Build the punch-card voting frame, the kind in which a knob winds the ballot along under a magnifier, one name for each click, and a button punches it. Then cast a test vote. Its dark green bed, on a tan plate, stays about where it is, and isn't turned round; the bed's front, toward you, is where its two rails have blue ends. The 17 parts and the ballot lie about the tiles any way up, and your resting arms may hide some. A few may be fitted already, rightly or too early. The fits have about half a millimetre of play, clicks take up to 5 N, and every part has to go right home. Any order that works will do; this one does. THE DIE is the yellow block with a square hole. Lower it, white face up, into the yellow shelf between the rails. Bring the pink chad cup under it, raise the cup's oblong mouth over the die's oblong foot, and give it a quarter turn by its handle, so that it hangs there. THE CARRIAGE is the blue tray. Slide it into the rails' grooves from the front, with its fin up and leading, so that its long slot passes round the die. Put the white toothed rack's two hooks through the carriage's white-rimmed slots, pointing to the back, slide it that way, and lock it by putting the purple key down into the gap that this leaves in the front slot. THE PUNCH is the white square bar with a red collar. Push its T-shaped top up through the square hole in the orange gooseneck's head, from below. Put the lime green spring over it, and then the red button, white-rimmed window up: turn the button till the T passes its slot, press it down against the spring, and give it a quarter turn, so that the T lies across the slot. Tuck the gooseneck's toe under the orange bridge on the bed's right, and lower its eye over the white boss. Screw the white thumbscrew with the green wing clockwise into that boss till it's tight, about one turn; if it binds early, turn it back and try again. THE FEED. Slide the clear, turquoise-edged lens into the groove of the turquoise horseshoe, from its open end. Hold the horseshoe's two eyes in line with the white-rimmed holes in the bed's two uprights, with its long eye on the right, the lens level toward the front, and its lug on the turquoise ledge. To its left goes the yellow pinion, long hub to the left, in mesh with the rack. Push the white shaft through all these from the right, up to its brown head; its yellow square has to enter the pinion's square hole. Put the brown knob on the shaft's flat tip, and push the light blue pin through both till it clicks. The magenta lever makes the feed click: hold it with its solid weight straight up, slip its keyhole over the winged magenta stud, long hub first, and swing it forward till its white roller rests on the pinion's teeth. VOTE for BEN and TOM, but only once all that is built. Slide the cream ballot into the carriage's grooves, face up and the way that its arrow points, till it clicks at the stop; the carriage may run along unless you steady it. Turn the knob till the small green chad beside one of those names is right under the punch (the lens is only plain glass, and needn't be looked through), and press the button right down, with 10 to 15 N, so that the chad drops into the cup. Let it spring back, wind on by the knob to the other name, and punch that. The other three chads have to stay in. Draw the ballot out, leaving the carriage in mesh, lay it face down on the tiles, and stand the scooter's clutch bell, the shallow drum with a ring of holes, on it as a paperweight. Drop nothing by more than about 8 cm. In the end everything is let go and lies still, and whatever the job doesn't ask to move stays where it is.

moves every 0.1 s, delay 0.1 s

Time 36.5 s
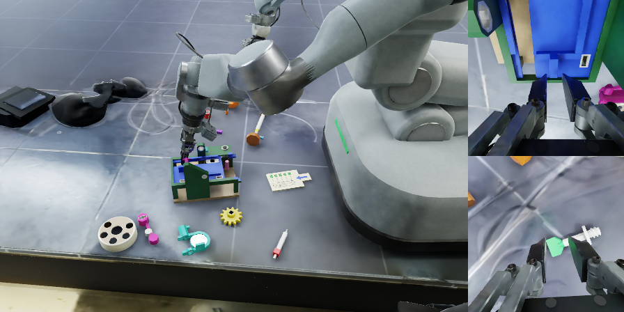C541 R519700623483595475433508574027e578561607 L459690465473596494518498402018e515583398

R499502525505502499500
R499504532507503499500
R499504539508504499500
R500502526505503499500
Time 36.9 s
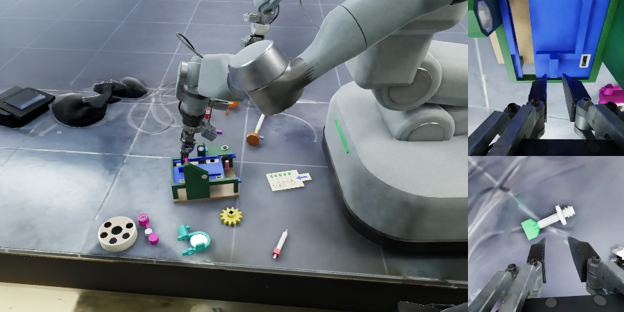C541 R518702635484597484436502577027e576564607 L459690465473596494518498402018e515583398

R500503525506503498500
R500505532509504498500
R498505534510505499500
R500503524506503499500
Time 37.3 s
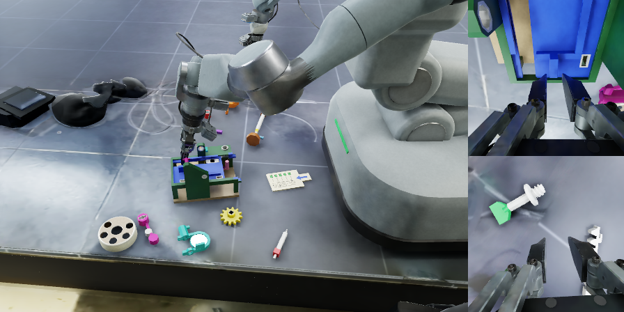C541 R518704647486599496440494580027e574567605 L459690465473596494518498402018e515583398

R499504518506503499500e499509496
R499505520508504498500
R498505515507504499500
R498504513506503499500
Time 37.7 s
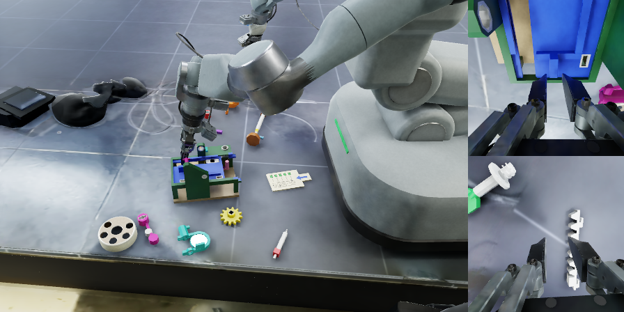C541 R518706653488599506444488582027e574570604 L459690465473596494518498402018e515583398

R499502511505502499500
R499502507503501500500
R500503506502501500500
R500504506503501499500
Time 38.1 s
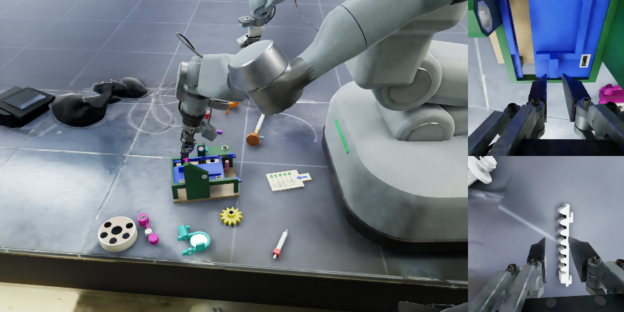C541 R518707656489599511445484582027e573571603 L459690465473596494518498402018e515582398

R499505506504501499500
R499505505503502499500
R500504504
R499501504
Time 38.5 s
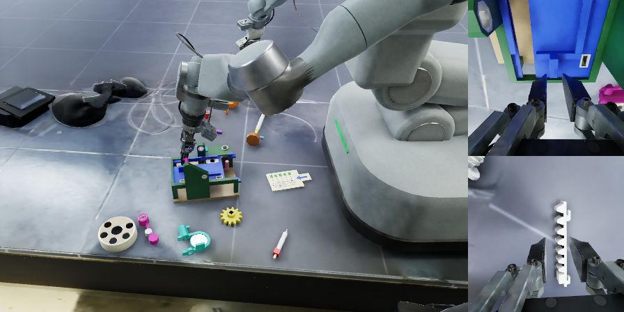C541 R517709657490598515447482583027e571573602 L459690465473596494518498402018e515582398

R500499503
hold
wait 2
R498504503501499501500
R496509505
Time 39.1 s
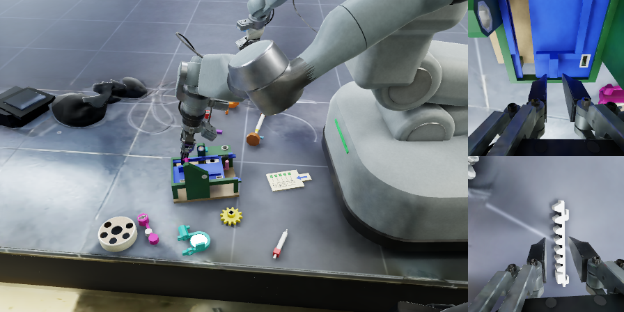C541 R517709658490598516446481582027e570575601 L459690465473596494518498402018e515582398

R497512504
R498510504
R500507505
R500506504
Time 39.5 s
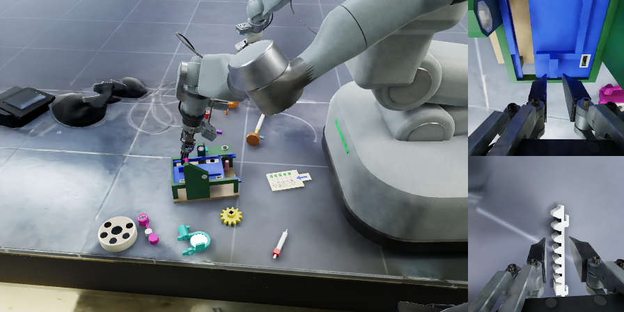C541 R516714659489598516446481582027e566580598 L459690465473596494518498402018e515582398

R500507503
R500505503
R501505503
R500505503
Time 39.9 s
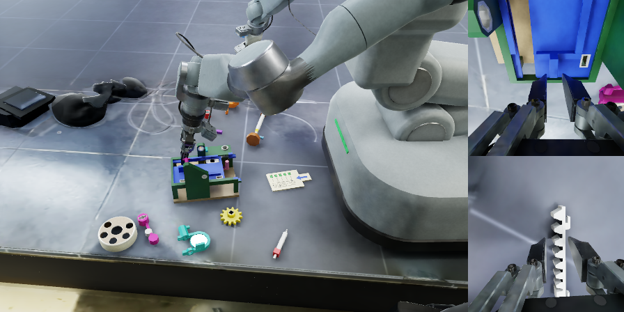C541 R516716660489598516446481582027e564583596 L459690465473596494518498402018e515582398

R500503501501500500473
R500500502501500500473
R501500501500500500484
R501500500500500500486
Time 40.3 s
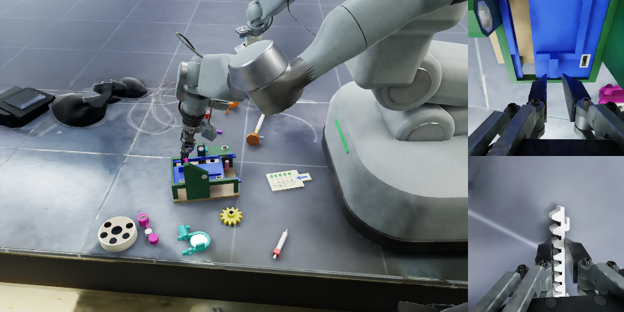C541 R516717660489598516446480582015e563584595 L459690465473596494518498402018e515582398

R500500500500500500486
R500500500500500500486
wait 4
R500494499
R500488497
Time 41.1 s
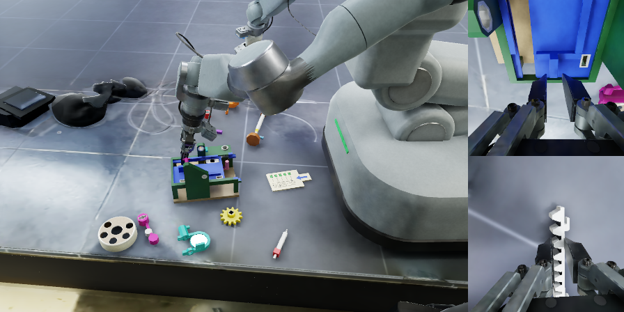C541 R516716660489598516446480582015e565582596 L459690465473596494518498402018e515582398

R500486496
R499488492
R499488490
R499486493
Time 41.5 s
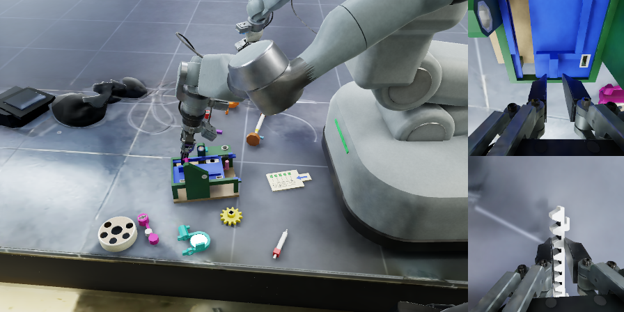C541 R516710659489598517447480582015e569576600 L459690465473596494518498402018e515582398

R499492495
R499499496
R500501497
hold
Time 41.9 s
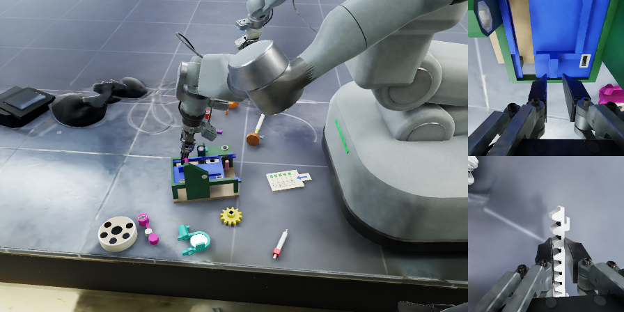C541 R516708658489598517446480582015e571573602 L459690465473596494518498402018e515582398

hold
hold
hold
R499493496498501500490 L503490499501501501500
R498486493495502501490 L506480499501502502500
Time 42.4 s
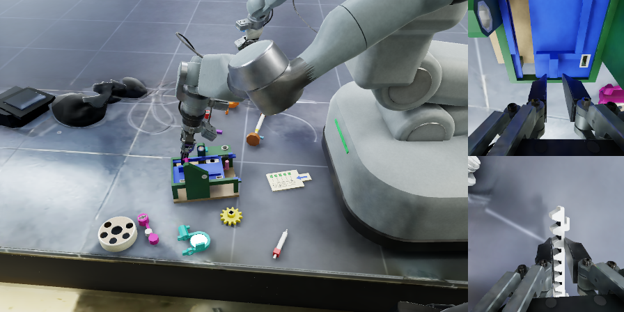C541 R516707656489598515447481583015e572572603 L460689465473596494517499402018e515581396

R494482484491502503490 L507470499502505503500
R493483476489502504490 L510465501504508504500
R492485473489502503490 L510466498504508505500
R492487471490501502490 L512468499504507505500
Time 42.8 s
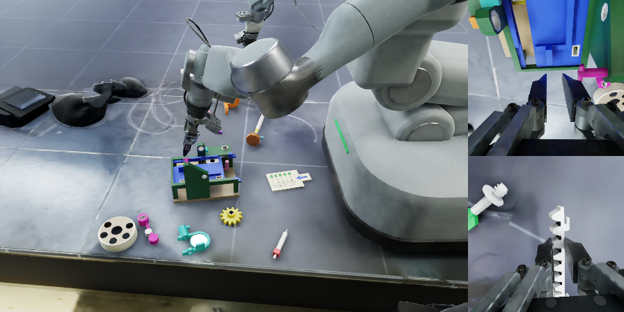C541 R513700648486599501451492587015e575566606 L463677463467594500509503400018e516576386

R490487468491501503490 L514468499504507504500
R491487466491502503490 L515468497503508504500
R495492478494501501490 L510480499502505503500
R495493478495500501490 L512482498502505502506e509496482
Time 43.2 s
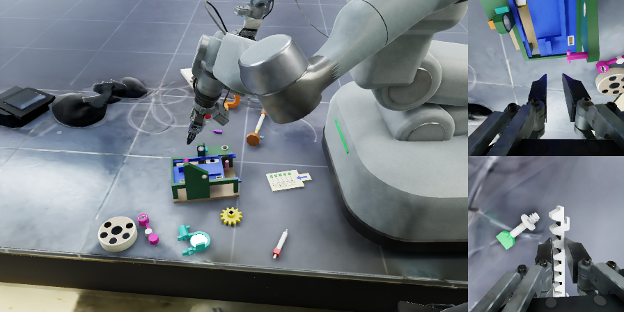C541 R510696637482598490453500588014e577562607 L467666462462592506500507400018e519571375

R492490471494501502490 L515476494503507503506e513493475
R490488466493501502490 L516471493504507504505
R494493477496500501490 L511481499503505503500
R494493478496500501490 L512482498503506503500
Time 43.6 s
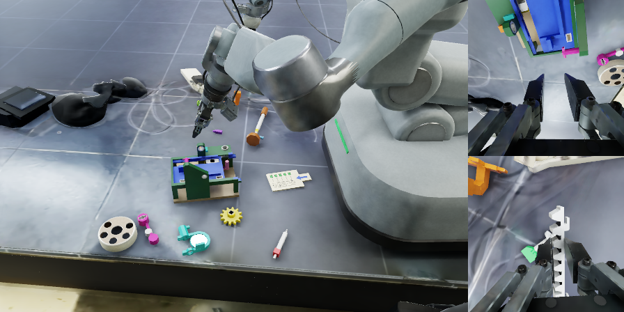C541 R507692626480596483454506589014e578558608 L472657459459590513492510401024e525568366

R492491471495501501490 L516478494504508505500
R490489465494501502490 L520476491504508505500
R494493476496500501490 L516486497502506502500
R495494478496500500490 L511492499502506503505
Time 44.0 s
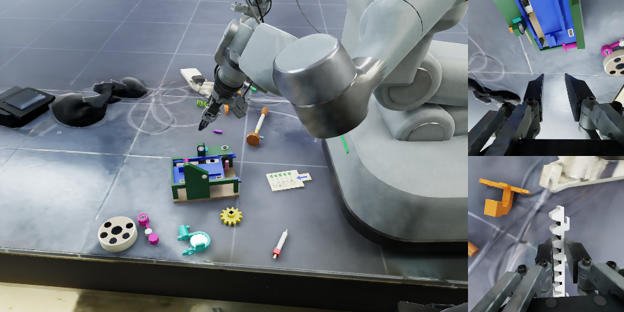C541 R504688614478595476456512589014e579555609 L477649456455586522480514403025e532563356

R492491472495501501490 L511494497504508505505
R489489465495500502490 L515496494504509505500
R495494477497500501490 L512499497502505503500
R494493477496500501490 L505508502502505502500
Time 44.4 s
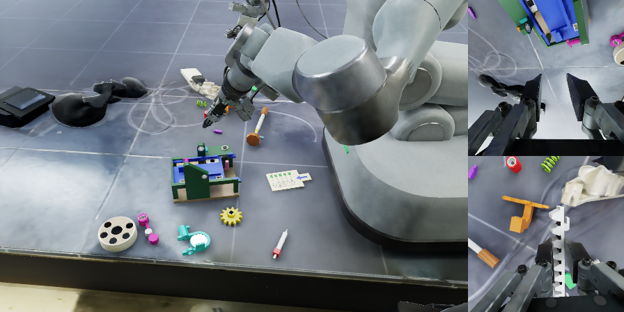C541 R501685604476593471457516589014e580554609 L481647455452583529471516406028e537562352

R493491473495501501490 L499514506504508504500
R489489465495501502490 L497521502503508504500
R494494477497500501490e504502500 L499515499501504502500
R495494476496500501490e504503500 L497513499
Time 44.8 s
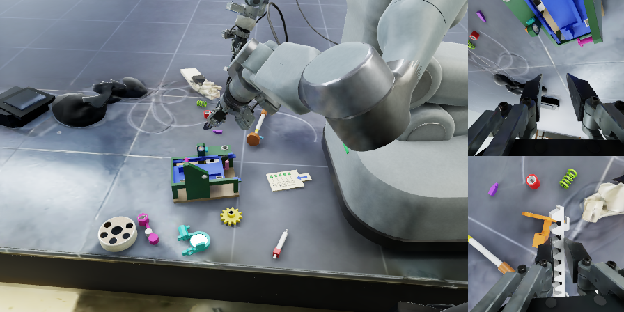C541 R498682593474590466458521588014e580553610 L479653458451578538460519410028e538563351

R492492471495501501490 L493513504
R490490464495500502490 L493516505
R493493477497500501490 L495511502e500509504
R495493476497500501490 L499506499e503506500
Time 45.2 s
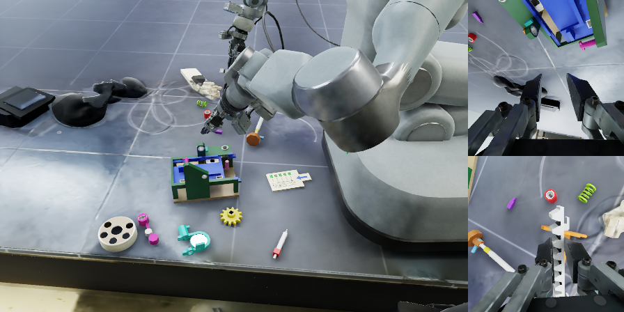C541 R495679583472588462459525587014e581553610 L477657459451578538460518410028e537565353

R491491471496501501490 L499501499
R490489463494500502490
R493493477496500502490
R493494477497500501490
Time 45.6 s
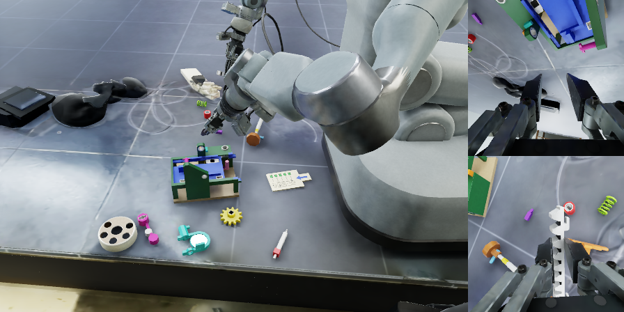C541 R492676572470585457459530586014e581554609 L477657459451578538460519410028e537566353

R491492471496501501490
R488489462494501502490
R493493476497500501490
R493493476497500501490
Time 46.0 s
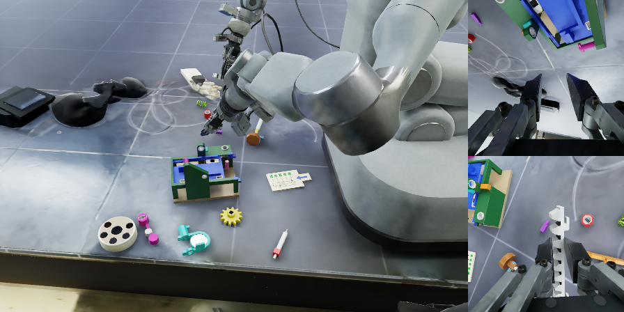C541 R490673562469583453460534585014e581556609 L477657459451578538460519410028e537566353

R490491471496501502490
R489489463494500502490
R494493476496500501490
R492492477497501502490
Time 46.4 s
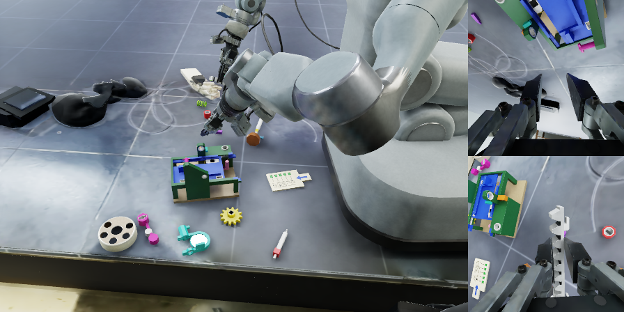C541 R486670551467579449461538584014e580559608 L477657459451578538460519410028e537566353

R490491472496501502490
R490489462494500501490
R493493477496500501490
R491492477496500502490
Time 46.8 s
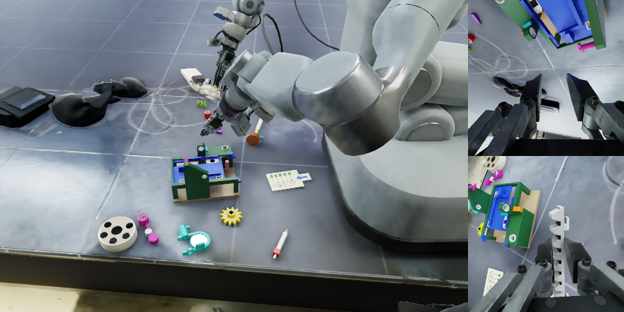C541 R483667540465576445461542582014e579563607 L477657459451578538460519410028e537566353

R490492472496501502490e493508497
R489489463494501502490e492510496
R494493476497500501490
R493494476496500501490
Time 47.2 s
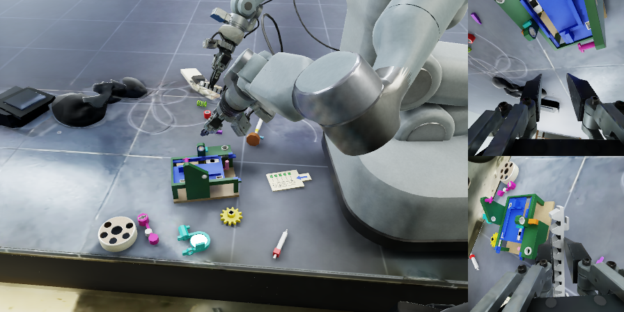C541 R480664529463572441461546580014e577567606 L477657459451578538460519410028e537566353

R490492471495501502490
R489490464494501502490
R493492477496501501490
R492492478496501501490e492506497
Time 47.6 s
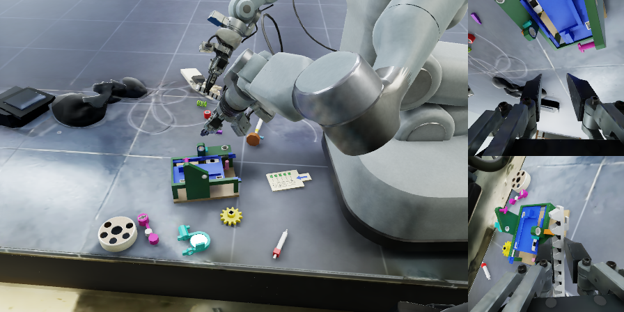C541 R477662518461567437462551577014e575572603 L477657459451578538460519410028e537566353

R489492472495501502490e490509495
R489490463494500503490
R494494477496500501490
R493494478495501501490
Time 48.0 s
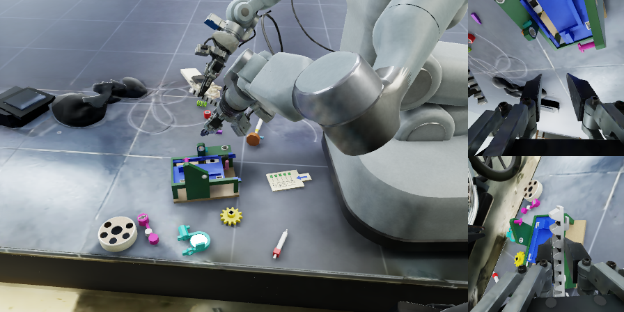C541 R473659506459561433462555574014e572578600 L477657459451578538460519410028e537566353

R490494472494502502490
R488492464493502502490
R492494479496501502490
R492495479495501502490
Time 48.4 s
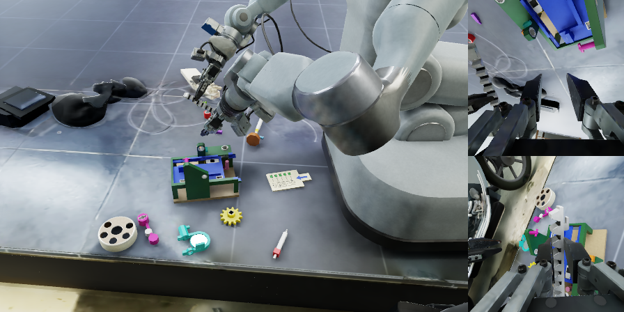C541 R470656495455555429462560570014e570584596 L477657459451578538460519410028e537566353

R489495472493501502490e490514489
R488494465491502502490e489519485
R491497481495501502490
R492500482494501502490
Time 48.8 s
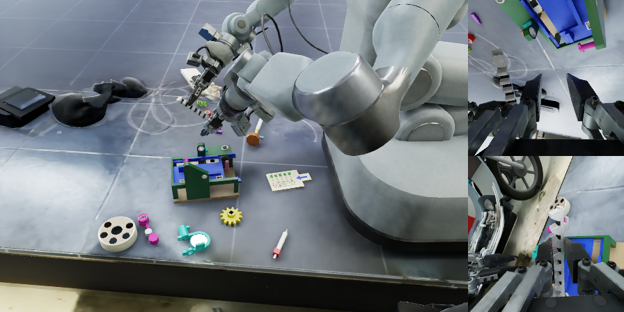C541 R467654485454547425462566565014e568590592 L477657459451578538460519410028e537566353

R488499480493502502490
R491500477493502502490
R492500483494502502490
R494501487495501501490
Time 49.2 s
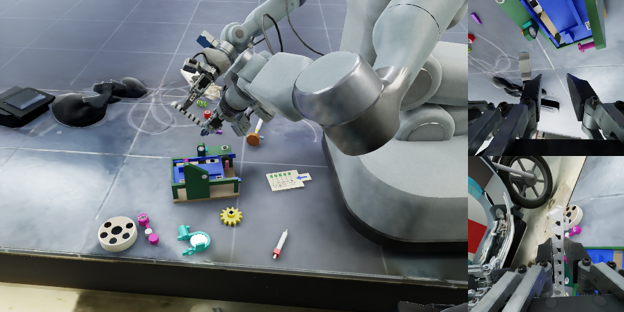C541 R463653476450538422461571559014e566595587 L477657459451578538460519410028e537566353

R495503490497501501490
R494503493
R495502493499500500490
R495501494499500500490
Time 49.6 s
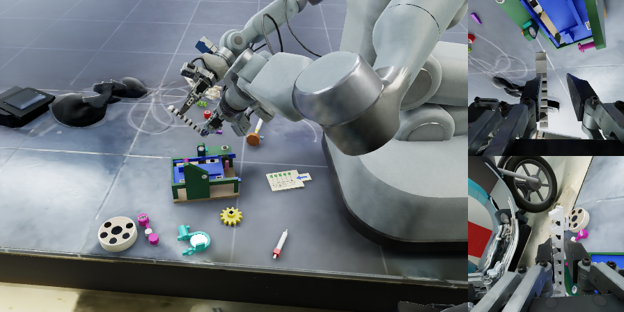C541 R461654473449535421461572557014e565599583 L477657459451578538460519410028e537566353

R496502494498500500490
R497502493
R496502495499501501490
R497501497
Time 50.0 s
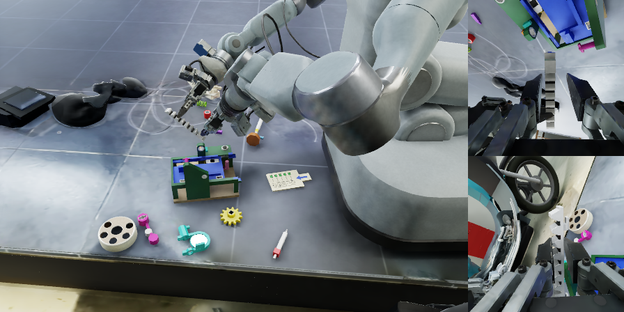C541 R460654470448533421461573556014e564600582 L477657459451578538460519410028e537566353

hold
hold
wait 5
L498503501501501501500
L496506503501502501500
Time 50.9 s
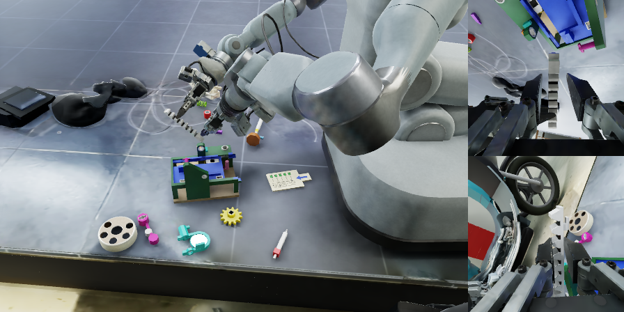C541 R459655470448533421461573556014e564600581 L477657460450577539459519411028e537567353

L495509501
L495509503501502501500
L496509503
L498509502
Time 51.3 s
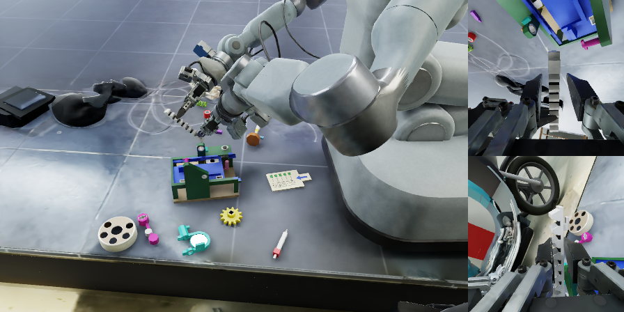C541 R459655470448533421461573556014e564600581 L474661460450577541457519412028e537568354

L498506504
L498506504
L499505502
L499505503
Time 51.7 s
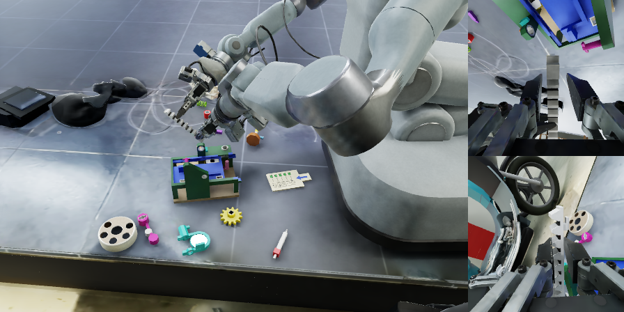C541 R459655470448533421461573556014e564600581 L473663461450577541457519412028e536569355

L499505503
L500504503500500499472
L500502501499500499472
L501501501500500500484
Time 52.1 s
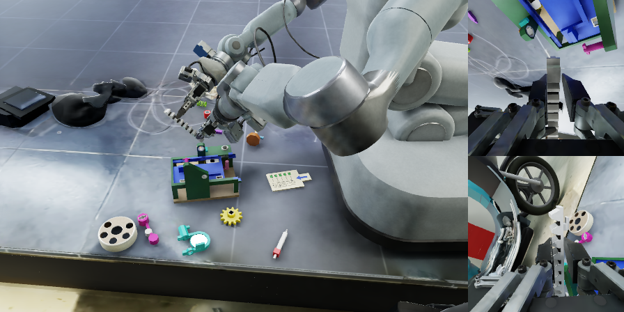C541 R460655470448533421461573556014e564600581 L473664462451577541457520412015e535569356

L500500500500500500487
L500500500500500500487
L500500500500500500487
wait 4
R500499500500500500514
R500499500500500500507
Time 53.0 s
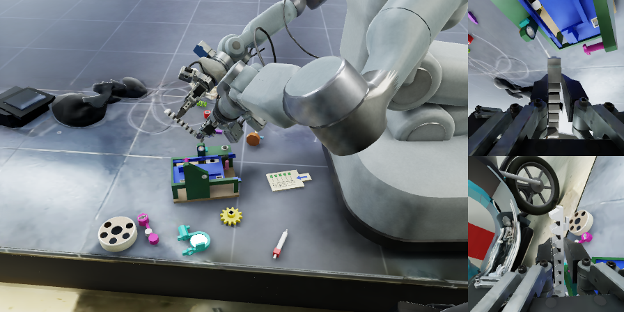C541 R460655470448533421461573556015e564600581 L473664462451577541457519412015e535569356

R500499500500500500505
hold
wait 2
R503498505
R506496510
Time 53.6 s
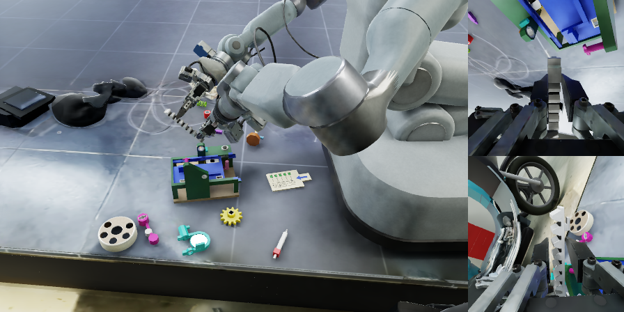C541 R460654471448533421461573556021e565600582 L473664462451577541457519412015e535569356

R508496512
R509496510
R507496508
R506497506
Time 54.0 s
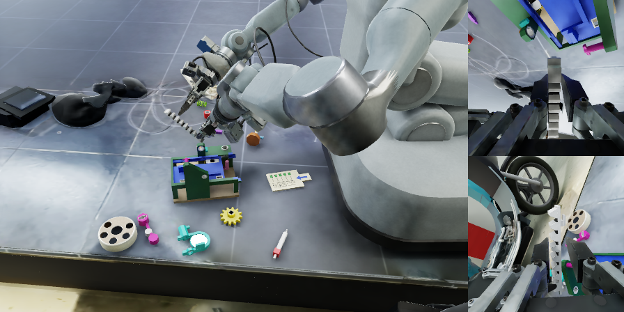C541 R463653476448533421461573556021e567597586 L473664462451577541457519412015e535569356

R505497505
R505497505
R504497505
R504497505
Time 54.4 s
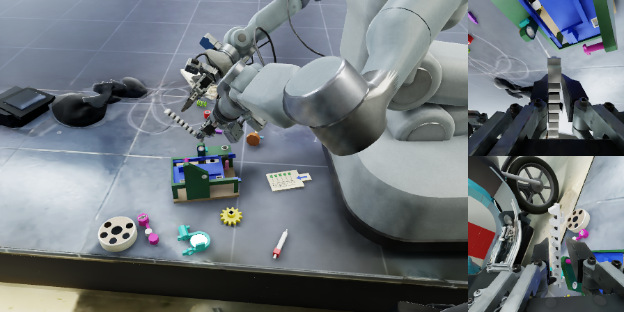C541 R464651478448533421461573556021e569595588 L473664462451577541457519412015e535569356

R503498504
R502499502
hold
hold
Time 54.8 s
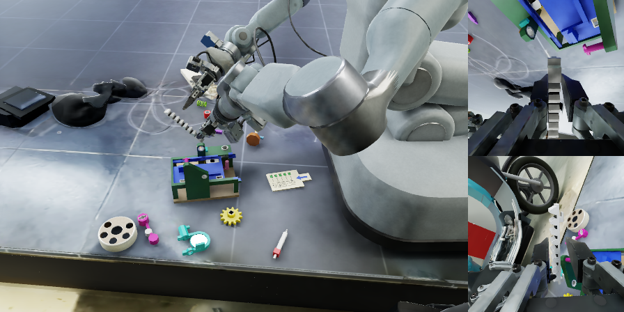C541 R465651479448533421461573556021e569593589 L473664462451577541457519412015e535569356

hold
R505500506501497500500 L504497498499498498490
R510500513501495499500 L507493496498496496490
R512512520502492499500 L509494498497495493490
R513524521503490498500 L509499498496493491490
R509526520503493498500 L506500501497494493490
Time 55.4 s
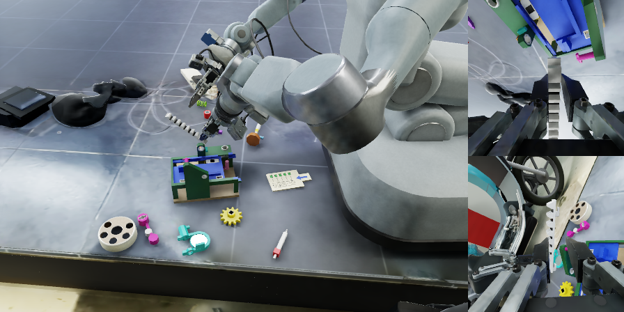C541 R471654485459535416456573552021e569591591 L476664459456584532468518407015e533569358

R507526518502494499500 L507505503497494494490
R510531517503493499500 L508511502496493492490
R508531516503494498500 L508512502496494492490
R507530515502494498500 L506515500496493493490
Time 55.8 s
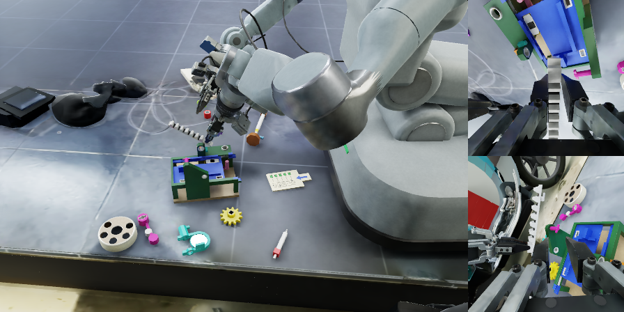C541 R475664491468538413451572550021e566591591 L480667460462590524478516404015e530572363

R507533516502493498500 L508520501496492491490
R506531515502494498500 L508520502496493492490
R506531515503493498500 L505520501496492493490
R508533516503491499500e484511485 L508524500495491491490
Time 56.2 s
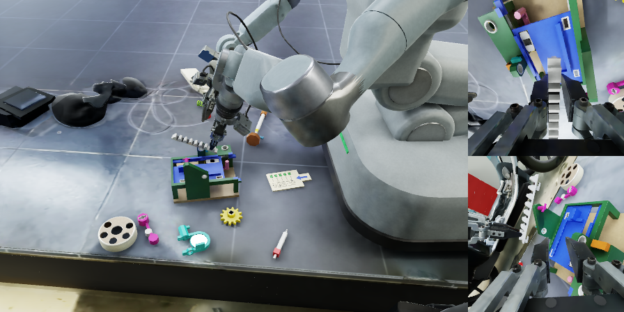C541 R479677497481541411446572544021e560593586 L484676461473595513493511401015e526577371

R505528514503493499500e486510486 L506521500496493492490
R501519511502495498500 L504522499496492491490
R499511507502494499500 L504524498495491490490
R499508504502496499500 L501517499496494493490
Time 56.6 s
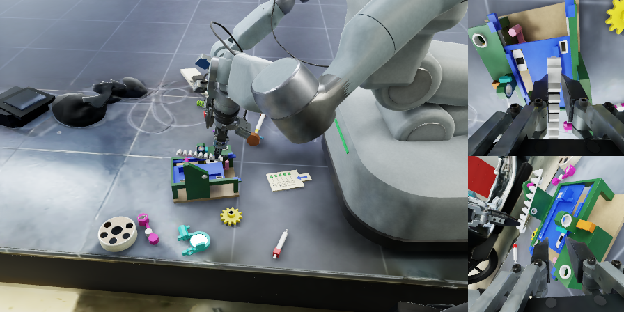C541 R480684501489543410443571541021e556595583 L486683461484598505504506400015e524581377

R499504503 L499514496496494494490
R501502501 L498514496496493493490e499510514
L498513497497494494490
L498511497498495495490
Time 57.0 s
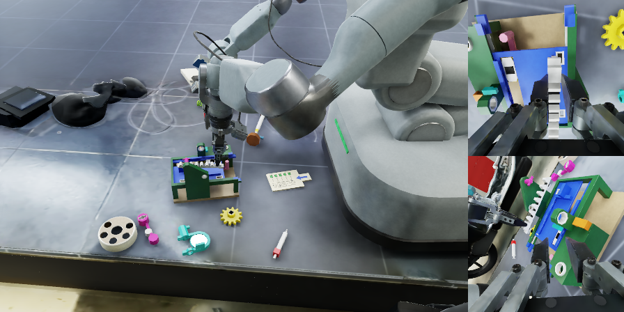C541 R480684501490544411443571541021e554595582 L486689460493600499513500401015e522584384

L499509496498497496490
L498507497499498498490
L498506497499498498490
L498506498499498498490e495497505
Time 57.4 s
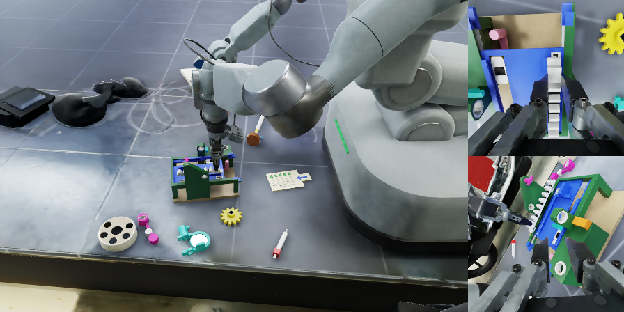C541 R480684501490544411443571541021e554595582 L485692459497600497516497401015e521585387

L497505498499498498490e495496505
L498503497
hold
hold
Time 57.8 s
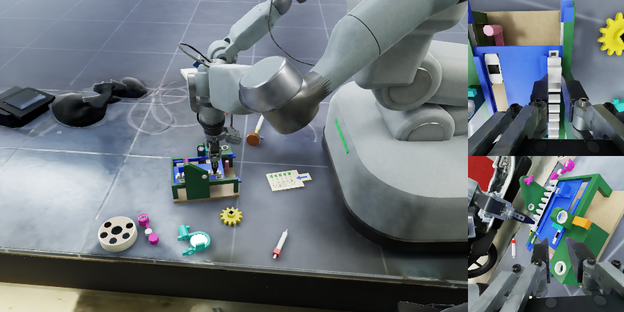C541 R480684501490544411443571541021e554595582 L484693458498600496518496402015e520585388

hold
L501502501
L501504500
L501505500
L501505499
L501504500
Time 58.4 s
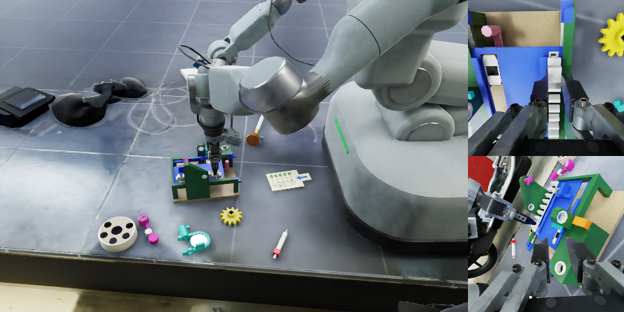C541 R480684501490544411443571541021e554595582 L484694458498600496518496402015e520585388

L501503500
L501503501
L500503501
L501503500
